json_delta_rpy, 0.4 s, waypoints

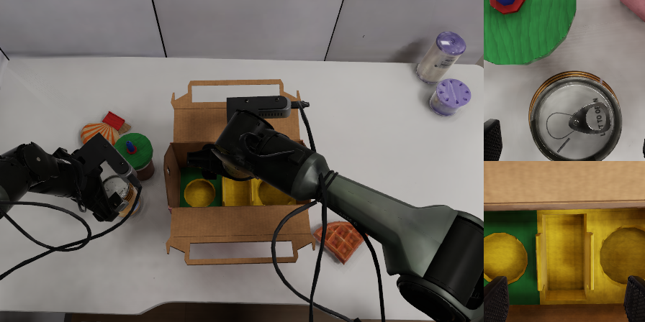R 296 4 194, 27 2 -96, 1 -100 -2, 69. L 285 250 111, 22 -26 -94, -74 -68 1, 84. Camera 10 5 863, 40 -1 -91, 0 -100 1

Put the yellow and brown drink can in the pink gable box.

{"right": {"position": {"x": -14.2, "y": -23.5, "z": 56.6}, "rotation": {"roll": 4.2, "pitch": -3.8, "yaw": 2.4}, "grip": 0.68}, "left": {"position": {"x": 3.1, "y": -7.2, "z": -25.5}, "rotation": {"roll": 0.3, "pitch": -0.7, "yaw": -0.5}, "grip": 0.85}}
